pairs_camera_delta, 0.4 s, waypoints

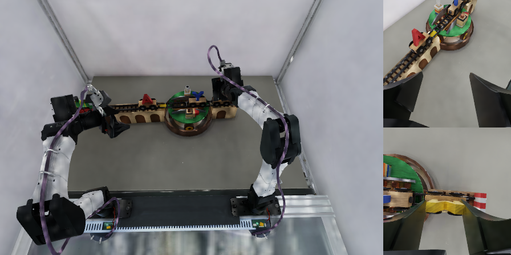R 144 -160 985, -13 -31 94, 99 -14 9, 61. L -271 -36 790, 73 -29 61, 62 65 -43, 84. Camera 902, 2 -54 -84

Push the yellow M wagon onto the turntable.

R: position x=-28 y=-4 z=-1 rotation rx=+0.1 ry=+1.4 rz=+2.6 grip=-1 | L: position x=+0 y=+1 z=+0 rotation rx=-0.3 ry=-0.2 rz=+0.1 grip=+1
